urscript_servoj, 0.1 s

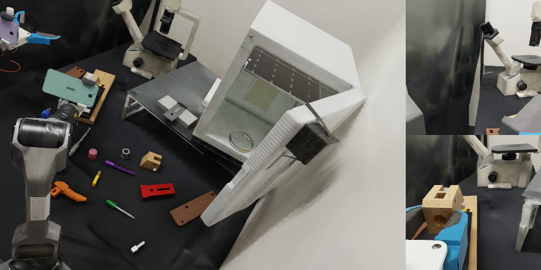R joints 46 104 -50 22 -42 126, 465 76 149, 88 44 -18, 44 -90 -5, 44. L joints 8 88 -38 -5 -48 142, 516 350 234, 98 16 11, 16 -99 2, 148. Camera -174 -509 867, 74 13 -66, 47 -80 37
servoj([0.8003, 1.8148, -0.8655, 0.3834, -0.7309, 2.1920]) # right
rq_move(180) # right
servoj([0.1460, 1.5371, -0.6660, -0.0870, -0.8364, 2.4741]) # left
rq_move(0) # left

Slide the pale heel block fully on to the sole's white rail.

servoj([0.8920, 1.8842, -0.7906, 0.4375, -0.8755, 2.1757]) # right
rq_move(209) # right
